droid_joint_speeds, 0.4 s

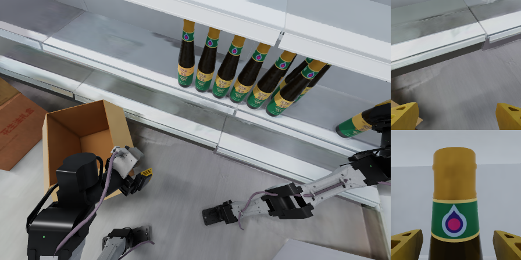R joints -83 110 126 13 -47 22, 184 -706 595, 80 -49 33, -52 -85 -1, 61. L joints -15 64 93 -71 31 24, 223 82 393, 49 -65 -58, -80 -60 1, 65. Camera 65 -6 905, 43 -20 -88, -23 -97 11

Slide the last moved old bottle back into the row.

[0.00, 0.00, 0.01, 0.00, 0.00, -0.01, 1.00, 0.00, 0.00, 0.00, 0.00, 0.00, 0.00, 0.30]
